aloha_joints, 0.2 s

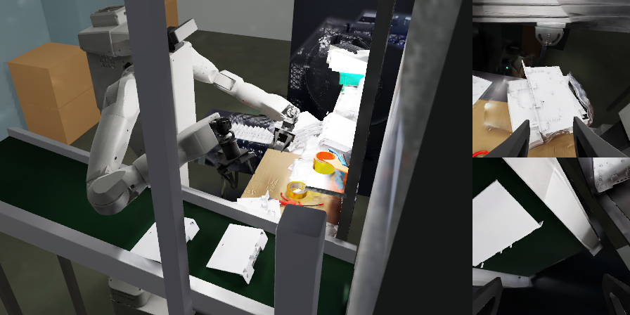R joints -35 -65 33 131 37 7 93, 485 -272 480, 43 -7 -90, 52 84 18, 89. L joints 13 53 -27 -92 37 11 74, 493 212 311, -7 -94 -35, -97 -1 23, 37. Camera 884 -1451 1418, -28 78 -56, 94 34 0
[0.235, 0.921, -0.478, -1.612, 0.647, 0.195, 1.296, 0.41, -0.603, -1.132, 0.582, 2.282, 0.638, 0.127, 1.625, 0.99]

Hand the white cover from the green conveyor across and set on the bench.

[0.211, 0.929, -0.439, -1.600, 0.697, 0.141, 1.323, 0.45, -0.678, -1.128, 0.738, 2.196, 0.639, 0.327, 1.618, 0.99]
